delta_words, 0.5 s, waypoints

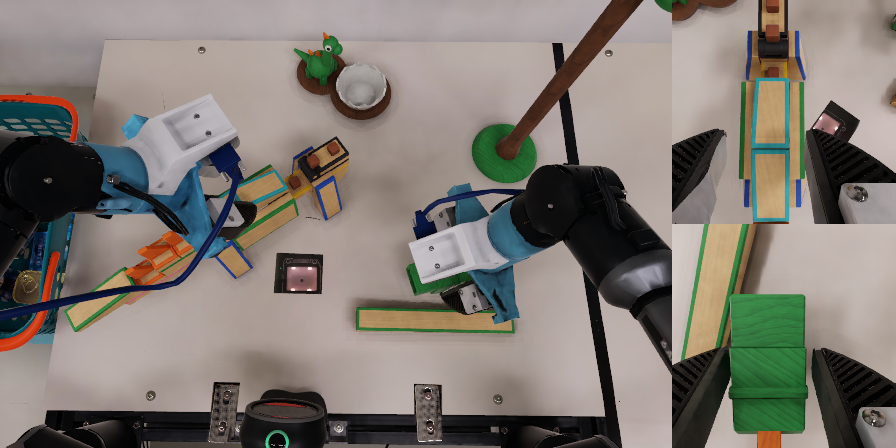R 143 621 116, -26 96 -8, -27 1 96, 52. L -125 515 191, 40 87 28, 56 1 -83, 51. Camera 690, 0 96 28, 100 0 0

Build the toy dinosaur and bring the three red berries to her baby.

R left 8 down 39 near 3 ccw 1 tipright 1 close 1 L tipaway 0 open 1
